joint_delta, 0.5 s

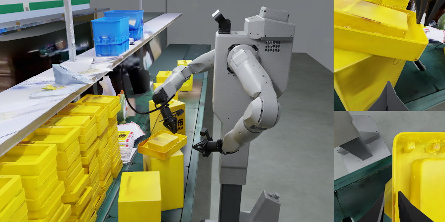R joints -60 -27 87 103 -2 -9 78, 351 102 382, -45 24 -86, 46 89 2, 17. L joints -39 81 -41 -130 39 -35 -33, 231 232 349, 85 -43 -31, -40 -90 17, 0. Torso joints -65. Base. Camera 215 1871 1153, 10 -93 -34, -99 -10 0

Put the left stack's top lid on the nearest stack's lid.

R484492488503495500506501 B500500500
